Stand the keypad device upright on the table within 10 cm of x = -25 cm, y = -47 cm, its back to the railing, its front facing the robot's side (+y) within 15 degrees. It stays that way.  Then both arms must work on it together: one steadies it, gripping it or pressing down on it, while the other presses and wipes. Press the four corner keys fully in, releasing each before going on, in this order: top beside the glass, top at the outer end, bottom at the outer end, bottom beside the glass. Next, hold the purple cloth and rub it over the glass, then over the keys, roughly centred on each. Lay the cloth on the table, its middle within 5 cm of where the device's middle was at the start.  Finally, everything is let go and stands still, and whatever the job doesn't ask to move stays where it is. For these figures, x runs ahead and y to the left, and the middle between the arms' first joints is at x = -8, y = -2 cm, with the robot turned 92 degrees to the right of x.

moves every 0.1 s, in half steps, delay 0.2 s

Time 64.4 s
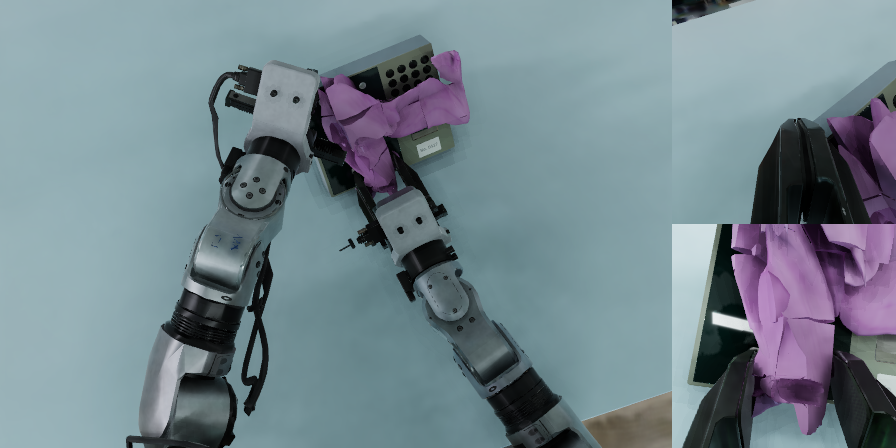C579 R509704307458521588589489545036e554687228 L494687326529542586595501467000e466668243

R467488490504490499490 L499528489489500501500
R475490492502494499490 L499528489489502501500
R483490495 L499526489489502501500
R490490499 L501526490489502501500
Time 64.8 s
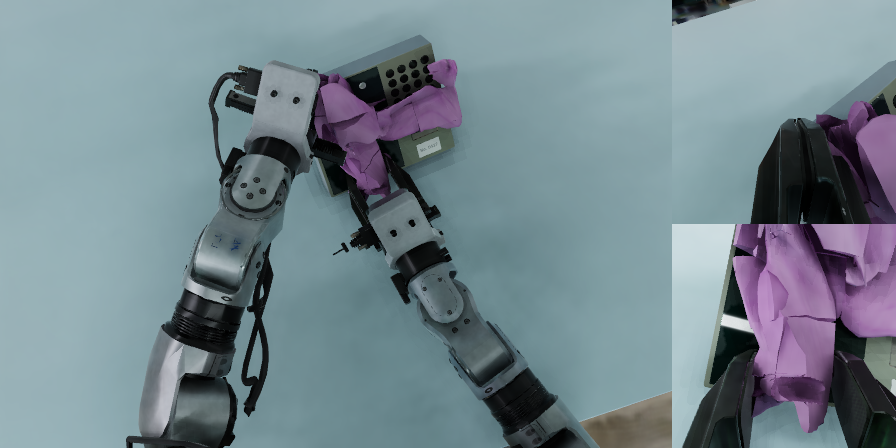C579 R507704306456521587587488547036e554687228 L494687326529542586595501467000e466668243

R494490500 L499526489491500502500
R496492501 L499526489491500502500
R498494501 L499526489491500502500
R500496500 L499528489491500502500
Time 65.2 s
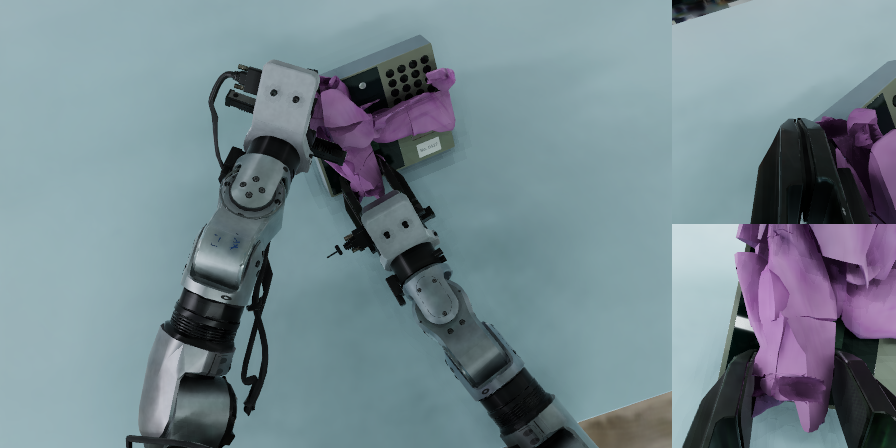C579 R505703305455521587587488548036e553687228 L494687326530542586594501467000e466668243

L499528489491500502500
L499528489491500502500
L499528489491500502500
L499528489489500501500
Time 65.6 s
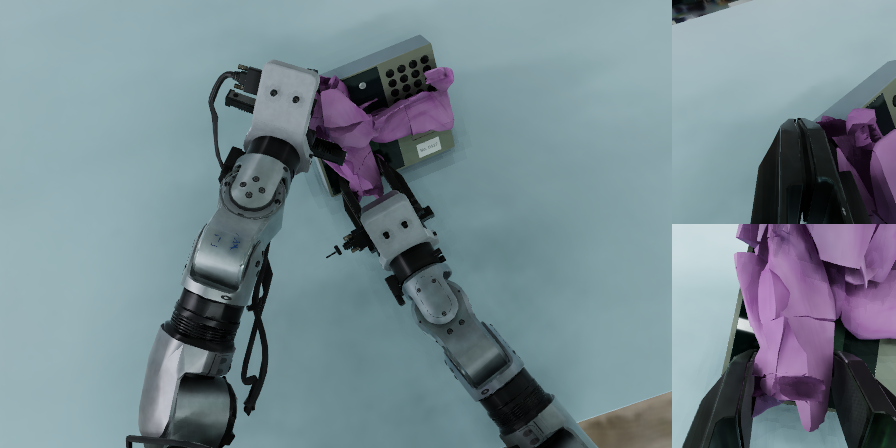C579 R505703305455520587587488548036e553687228 L494687326530542586594501467000e466668243

L499528489489500501500
L500528487491500502500
R481502494 L499526489491500502500
R464506487 L499528489491500502500
R471510485 L499528489489500501500
R485510487 L499528489489500501500
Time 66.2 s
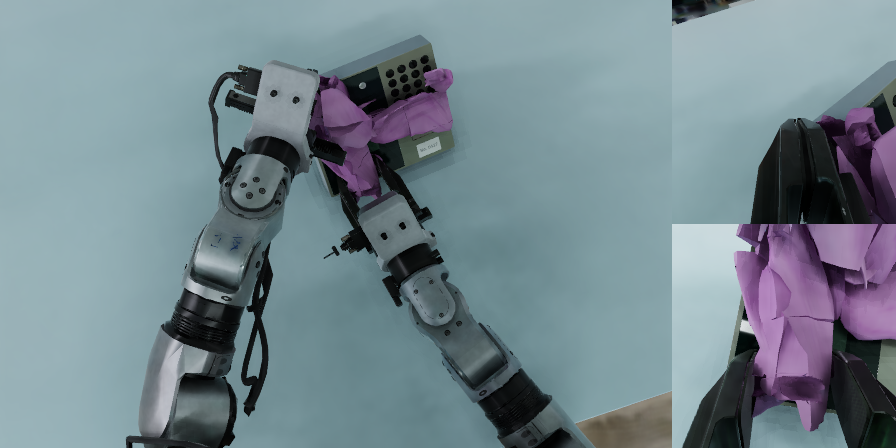C579 R504703305456520587587488547036e553687228 L494687326529542586594501467000e466668243

R513510500 L499528489489500501500
R533512508 L499526489491500502500
R545510516 L499526489491500502500
R554508523 L499526489491500502500
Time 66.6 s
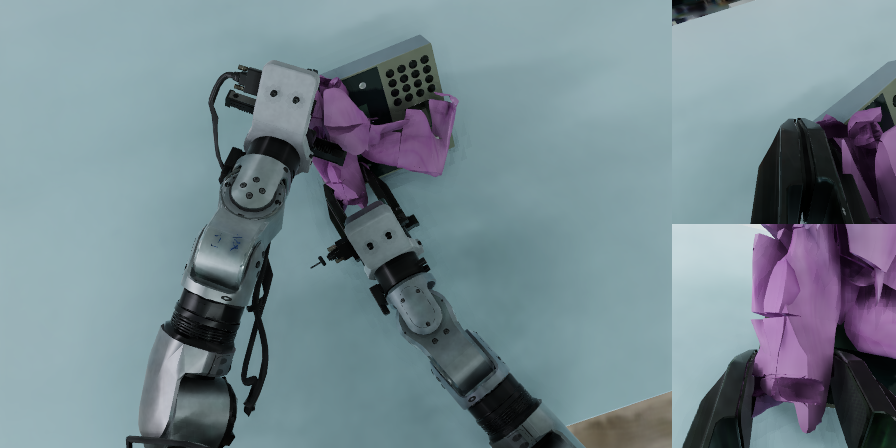C579 R502703303454519587587487548036e552687227 L494687326529542586594501467000e466668243

R536504519 L499528489489500501500
R520500517 L499528489489500501500
R493500504 L499528489489500501500
R474502496 L499526489491500502500
